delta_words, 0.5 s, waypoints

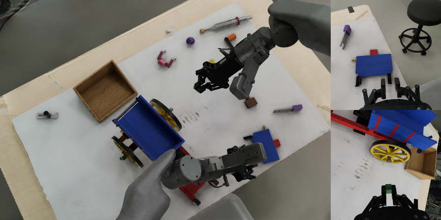R 95 920 368, -68 67 -31, -73 -57 37, 10. L 228 989 178, 77 60 21, 26 1 -97, 18. Camera 1038, 0 95 31, 100 0 0

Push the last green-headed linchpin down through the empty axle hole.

R left 38 down 7 near 31 tipnear 15 cw 3 tipright 1 close 10 L right 3 down 6 near 1 tipaway 0 close 1
